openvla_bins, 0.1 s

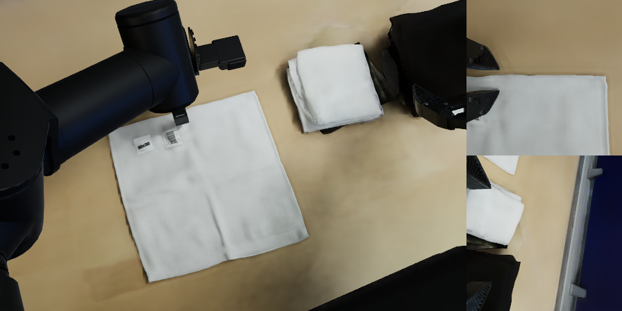R 310 -135 696, -42 -51 76, 85 -52 12, 108. L -105 -87 889, 0 27 96, 29 92 -26, 29. Camera 856, 0 -28 -96

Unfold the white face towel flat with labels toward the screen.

128 128 128 128 128 128 255 127 126 126 129 128 128 71
